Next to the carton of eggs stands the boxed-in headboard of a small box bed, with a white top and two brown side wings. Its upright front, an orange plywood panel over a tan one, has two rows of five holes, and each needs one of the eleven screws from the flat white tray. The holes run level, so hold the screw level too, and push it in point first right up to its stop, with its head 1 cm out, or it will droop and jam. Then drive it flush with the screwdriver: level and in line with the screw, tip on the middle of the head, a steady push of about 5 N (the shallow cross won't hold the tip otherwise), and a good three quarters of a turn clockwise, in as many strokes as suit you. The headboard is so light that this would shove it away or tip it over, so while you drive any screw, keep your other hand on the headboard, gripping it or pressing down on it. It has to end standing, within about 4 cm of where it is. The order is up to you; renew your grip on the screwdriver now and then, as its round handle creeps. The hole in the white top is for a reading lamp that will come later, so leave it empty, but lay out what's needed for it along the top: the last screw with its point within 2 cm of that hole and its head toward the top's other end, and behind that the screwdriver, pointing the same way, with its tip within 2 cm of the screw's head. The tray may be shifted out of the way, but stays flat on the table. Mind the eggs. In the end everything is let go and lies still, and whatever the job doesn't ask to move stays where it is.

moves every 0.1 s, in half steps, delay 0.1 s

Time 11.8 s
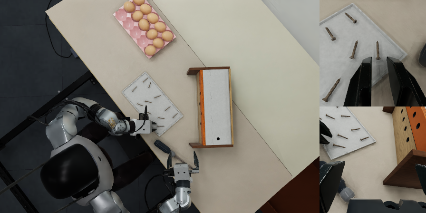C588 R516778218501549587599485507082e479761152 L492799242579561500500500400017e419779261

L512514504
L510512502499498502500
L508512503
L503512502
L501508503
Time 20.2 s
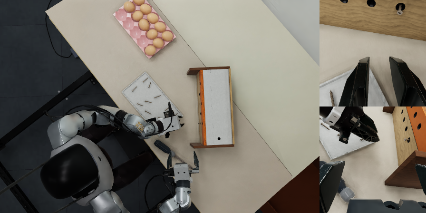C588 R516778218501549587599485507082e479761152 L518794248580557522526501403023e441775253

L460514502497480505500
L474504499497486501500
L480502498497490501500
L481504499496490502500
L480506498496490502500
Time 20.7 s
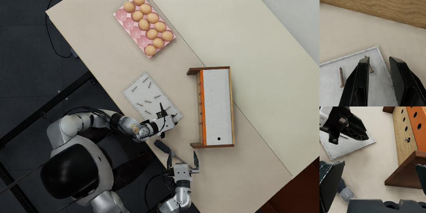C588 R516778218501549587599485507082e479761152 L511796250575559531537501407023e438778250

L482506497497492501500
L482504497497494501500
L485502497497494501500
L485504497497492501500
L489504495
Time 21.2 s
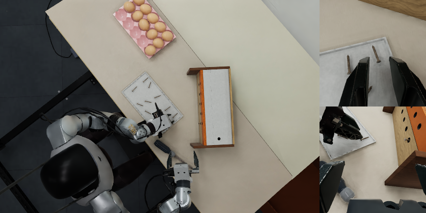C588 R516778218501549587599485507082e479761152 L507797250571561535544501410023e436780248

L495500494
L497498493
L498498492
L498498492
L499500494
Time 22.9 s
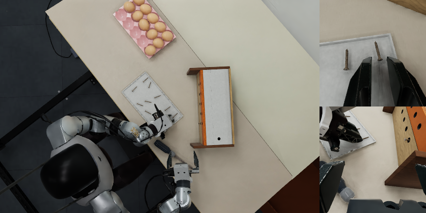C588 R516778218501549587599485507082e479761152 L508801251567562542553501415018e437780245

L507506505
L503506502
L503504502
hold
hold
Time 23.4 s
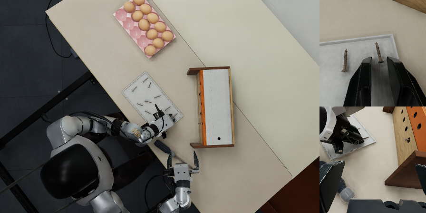C588 R516778218501549587599485507082e479761152 L509802251566561544555501416018e437779244

hold
hold
L502500501500500500483
L502498501500500500483
L502498501500500500495
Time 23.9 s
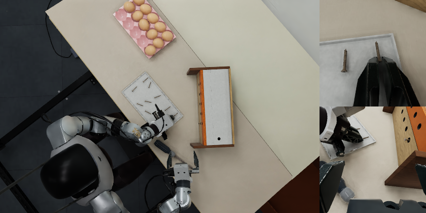C588 R516778218501549587599485507082e479761152 L509803252566561544555501416006e437779245

hold
hold
L506478499500506500496
L511456495501512498496
L524444487501524496496
L531448483502532494496
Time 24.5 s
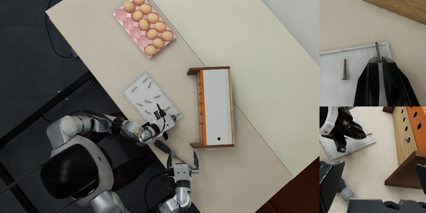C588 R516778218501549587599485507082e479761152 L511797251569560541550501414006e439778246

L536452479502538494496
L538454477499540494496
L538454477499538494496
L536456479499538494496
L536458479501538496496
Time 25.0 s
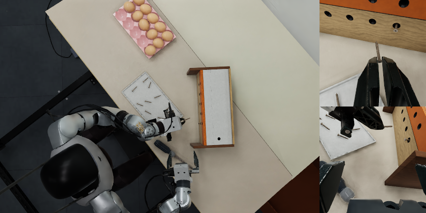C588 R516778218501549587599485507082e479761152 L520786247581555521524501403006e445772253

L537458482501538496496
L522476489499524497496
L508494496499510502496
hold
hold
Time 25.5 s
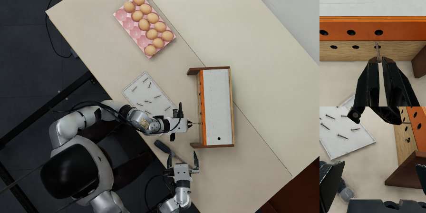C588 R516778218501549587599485507082e479761152 L525780245585553505505502400006e449767257

L502496501
L502496501
L501496503
hold
hold
hold
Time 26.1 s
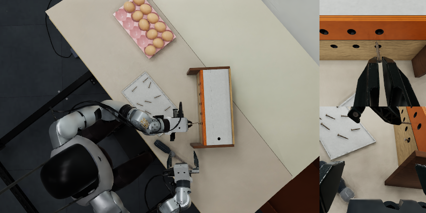C588 R516778218501549587599485507082e479761152 L525780245585553505505501400006e449766258

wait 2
L511498498501514503496
L521498498501528503496
L526504501502522504496
L523510502499510504496
L518506503
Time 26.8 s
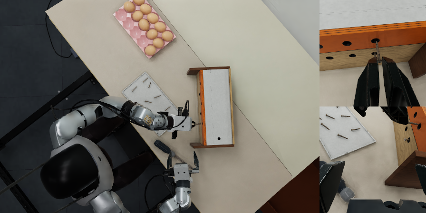C588 R516778218501549587599485507082e479761152 L529779244584554495493501400006e451762260

L515504503
L517502504
L519502504
L515502503
L513500502
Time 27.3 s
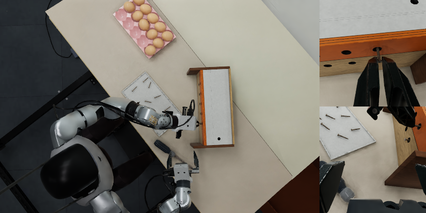C588 R516778218501549587599485507082e479761152 L532779245583555494493500400006e454759259

L510500502
L509500501
L504500501
hold
hold
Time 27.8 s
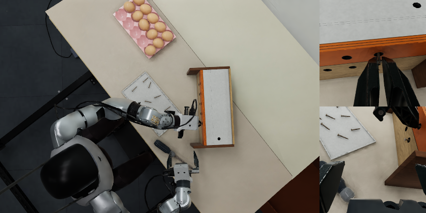C588 R516778218501549587599485507082e479761152 L534779245583555494493500400006e455758259

hold
L502500501501500498520
L500500500501500498520
L494498501500498500514
L490500500
L477500501
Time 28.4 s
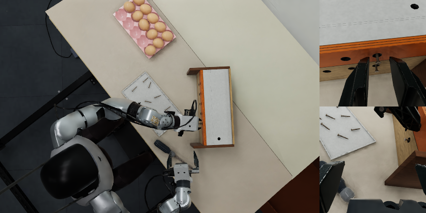C588 R516778218501549587599485507082e479761152 L534779244584554494493501400024e454759259

L467500502
L453510509499488502500
L445520516498474503500
L442526521498466503500
L442524523498462503500
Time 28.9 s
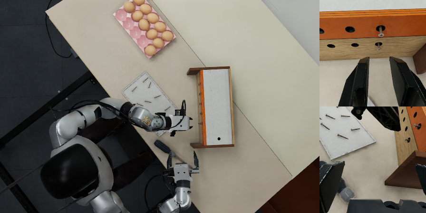C588 R516778218501549587599485507082e479761152 L525783246583556502503500400024e449766259

L442526523499462502500
L441528525499462502500
L441530525501462503500
L442528523499460502500
L464516517500474500500
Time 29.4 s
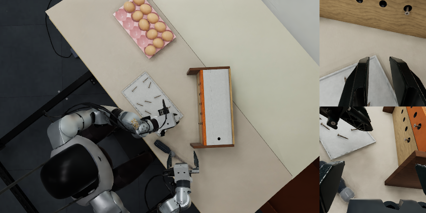C588 R516778218501549587599485507082e479761152 L511790251577559525531499405024e440776253

L468514514500478500500
L466518510501478503500
L462524510499476504500
L475512505501486503500
L479510502502488501500
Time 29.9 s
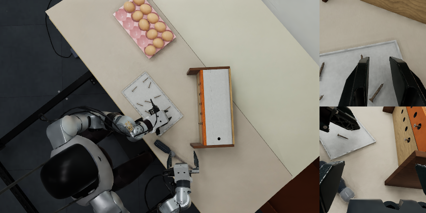C588 R516778218501549587599485507082e479761152 L504794254570560539549500413024e434780248

L480512501499490502500
L478516500499490502500
L481512499499492502500
L481512499501492503500
L483512500501492503500
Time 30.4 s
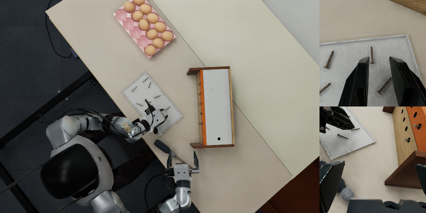C588 R516778218501549587599485507082e479761152 L500796256566561545556500417024e431782247

L482512497499492502500
L486510495500494500500
L492506494
L495504494
L495504494e496502488
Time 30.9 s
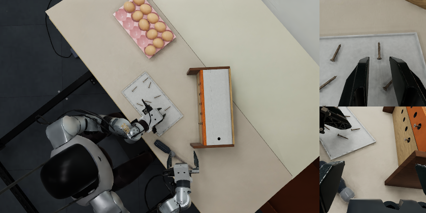C588 R516778218501549587599485507082e479761152 L498797257563560548561500420024e430782245

L496504492e496502488
L495506494
L498504496
L498502496
hold
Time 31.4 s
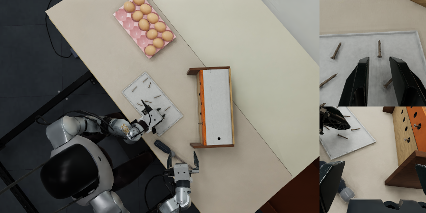C588 R516778218501549587599485507082e479761152 L498797257563561549561500421024e430783244

hold
hold
hold
L508508503499500502492
L513514506499502502492
L514516507
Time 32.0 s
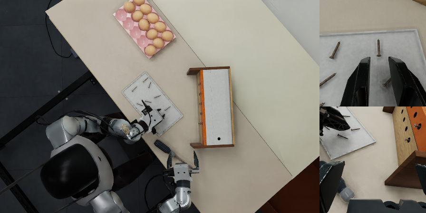C588 R516778218501549587599485507082e479761152 L498798256563561548560501420019e430783244

L512512511
L511512512
L511512512
L509508511501500498500
L506506509
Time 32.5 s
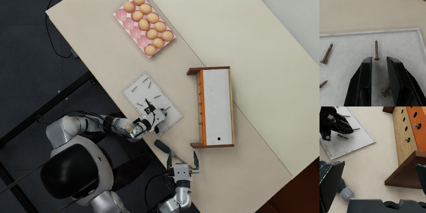C588 R516778218501549587599485507082e479761152 L500801257563562547559501419017e431782245

L503508507
L502504504
L501502506
L499502504
L499502504
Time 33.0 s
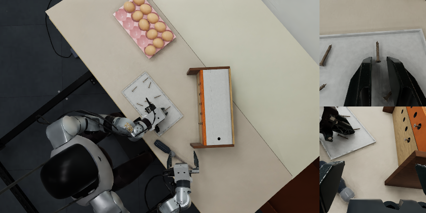C588 R516778218501549587599485507082e479761152 L501802258564561547559500419017e430782246

L499500504
L499502504
hold
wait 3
L502498501500500500484
L502498501500500500484
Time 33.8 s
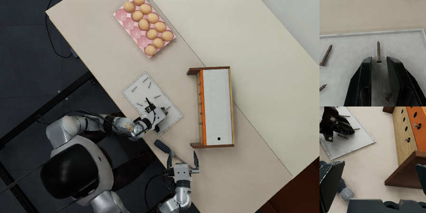C588 R516778218501549587599485507082e479761152 L501803258563561547559501419011e430782246

hold
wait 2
L511480498501508498496
L521460495501516498496
L538458490501528496496
L548468487501536496496
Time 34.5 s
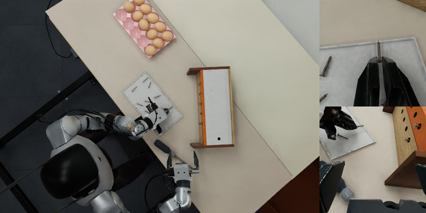C588 R516778218501549587599485507082e479761152 L504798258567560544554501416005e433781248

L555478487502540494496
L556482485501542496496
L535490488499528497496
L530492489498524499496
L531490490499524497496
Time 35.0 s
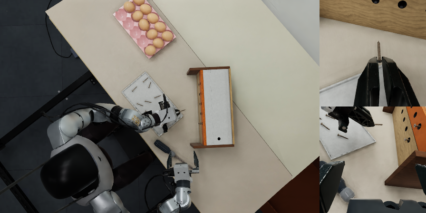C588 R516778218501549587599485507082e479761152 L515793256579556525530501405005e439776256

L536486493501526496496
L522492496499516497496
L519492496499512497496
L520490499499510497496
L520488502501510496496
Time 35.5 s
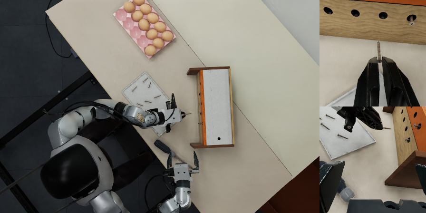C588 R516778218501549587599485507082e479761152 L520791253583555512514500401005e442772259

L518488503501510496496
L517488504501510496496
L519486504501510496496
L519488504501508496496
L514490505
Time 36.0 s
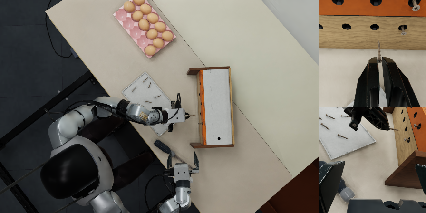C588 R516778218501549587599485507082e479761152 L524790252584554504505499400005e444769261

L507492507
L503492507
L504490508
L504490508
L503490507
L503492507
L502492504
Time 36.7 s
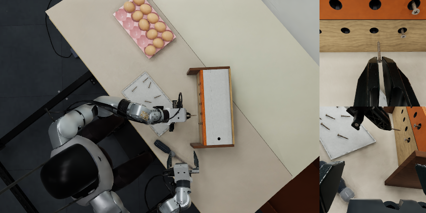C588 R516778218501549587599485507082e479761152 L525790253584553503504500400005e445769261

L503494502
L502496501
hold
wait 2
L508500503
L517500507501502503496
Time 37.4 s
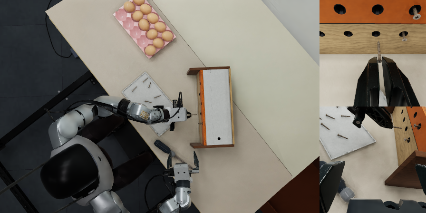C588 R516778218501549587599485507082e479761152 L525789253585553504504500400005e445768261

L523502509
L522506503
L517508500
L517506500
L516502501
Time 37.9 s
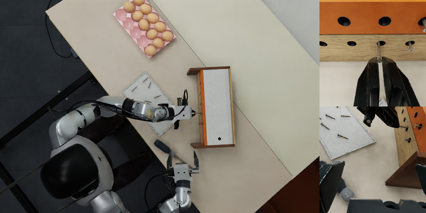C588 R516778218501549587599485507082e479761152 L530789255584554503504500400005e448765261

L516502501
L512502501
L510500502
L510500502
L508500503
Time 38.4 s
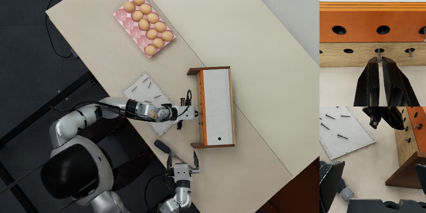C588 R516778218501549587599485507082e479761152 L532789254584554502503499400005e451763260

L503500502
hold
hold
L503500499502496501496
L504500501502490501496
L503500502502490501496
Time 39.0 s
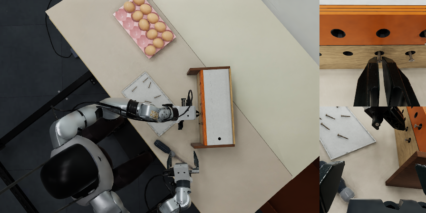C588 R516778218501549587599485507082e479761152 L533789254584554504505499400005e451763259

hold
hold
hold
L501500503
hold
hold
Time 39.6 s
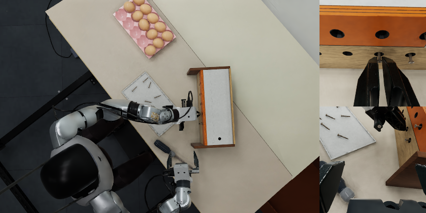C588 R516778218501549587599485507082e479761152 L534789254584554506508500400005e452763258

L501500503500500500520
L501500503500500500520
L499500497500502500514
L501502496
L501500496
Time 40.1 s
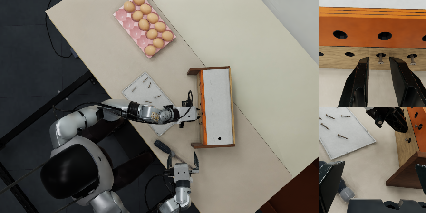C588 R516778218501549587599485507082e479761152 L534789255584554507509500400024e452763258

L499500497
hold
L494500498
L490500498
L473500496
L461502497
L442504499499510502500
